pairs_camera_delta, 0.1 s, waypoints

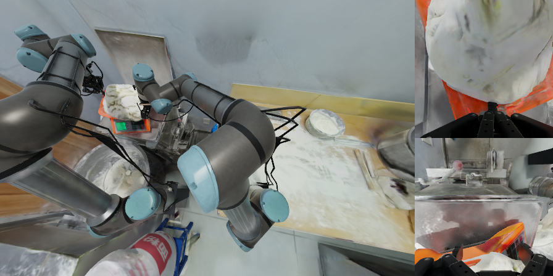R -359 -161 720, -36 30 88, -19 90 -39, 88. L -637 -273 719, 14 42 89, -30 88 -37, 0. Camera 770, -1 -39 -92

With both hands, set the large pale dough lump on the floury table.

R: position x=-1 y=+0 z=+1 rotation rx=+0.3 ry=-0.1 rz=-0.4 | L: position x=+10 y=+2 z=-2 rotation rx=-0.2 ry=-0.2 rz=-0.8
